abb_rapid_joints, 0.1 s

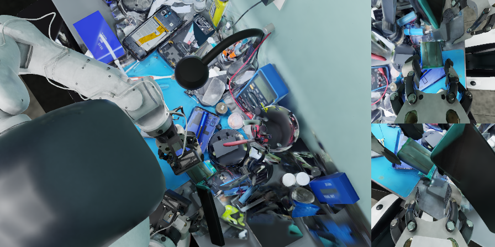R joints -103 -35 25 -123 -77 51 6, 204 -113 23, 82 29 -50, 42 -89 16, 65. L joints 68 -53 -33 -115 75 -35 -36, 251 -26 60, 9 -71 -70, -97 9 -21, 57. Camera 190 -96 1269, 9 13 -99, 82 -58 0
T_ROB_R: MoveAbsJ [-102.6,-35.4,24.6,-122.8,-77.1,50.7,5.7], vmax, fine, tool0;
T_ROB_R: g_MoveTo 65.0;
T_ROB_L: MoveAbsJ [67.6,-53.2,-33.1,-115.4,74.7,-34.7,-35.6], vmax, fine, tool0;
T_ROB_L: g_MoveTo 57.3;

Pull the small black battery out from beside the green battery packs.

T_ROB_R: MoveAbsJ [-102.9,-39.2,26.0,-120.3,-79.7,51.4,6.7], vmax, fine, tool0;
T_ROB_R: g_MoveTo 66.1;
T_ROB_L: MoveAbsJ [67.8,-53.2,-33.1,-116.0,74.8,-34.5,-35.7], vmax, fine, tool0;
T_ROB_L: g_MoveTo 44.3;
